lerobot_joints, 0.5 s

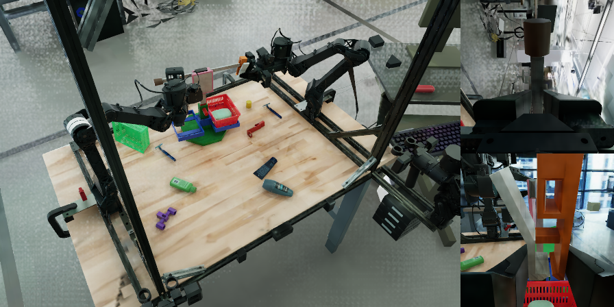R joints -49 58 17 42 -42 1, 157 -178 238, 14 99 2, 99 -14 -1, 26. L joints 6 90 52 36 -59 90, 189 76 288, 90 -43 0, 0 0 100, 14. Camera -791 462 1036, 57 -36 -74, -53 -85 0
{"right_j1.pos": -49.5, "right_j2.pos": 58.1, "right_j3.pos": 17.0, "right_j4.pos": 41.9, "right_j5.pos": -41.8, "right_j6.pos": 0.7, "right_grip.pos": 32, "left_j1.pos": 6.3, "left_j2.pos": 89.7, "left_j3.pos": 51.7, "left_j4.pos": 36.2, "left_j5.pos": -58.7, "left_j6.pos": 89.6, "left_grip.pos": 17}

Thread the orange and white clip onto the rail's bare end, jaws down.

{"right_j1.pos": -52.5, "right_j2.pos": 54.7, "right_j3.pos": 15.2, "right_j4.pos": 40.6, "right_j5.pos": -45.3, "right_j6.pos": 1.2, "right_grip.pos": 1, "left_j1.pos": 6.6, "left_j2.pos": 89.2, "left_j3.pos": 51.2, "left_j4.pos": 36.3, "left_j5.pos": -58.4, "left_j6.pos": 89.6, "left_grip.pos": 0}
